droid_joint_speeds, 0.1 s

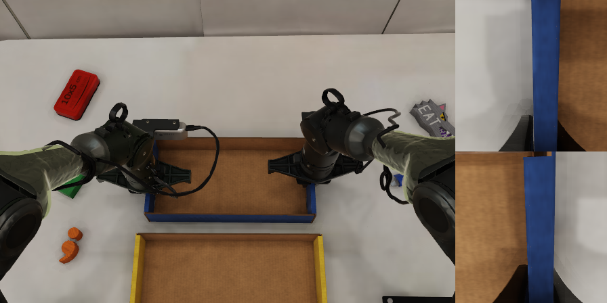R joints 30 113 -61 -6 43 34, 291 -147 27, -1 -1 -100, 0 -100 1, 8. L joints -30 112 -55 2 37 -30, 279 152 23, 3 2 -100, -1 -100 -2, 8. Camera -9 -11 857, 40 2 -92, 0 -100 -2

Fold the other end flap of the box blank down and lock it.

[-0.01, 0.00, -0.01, 0.00, 0.02, -0.01, 1.00, 0.02, -0.01, -0.02, -0.03, 0.06, 0.04, 1.00]
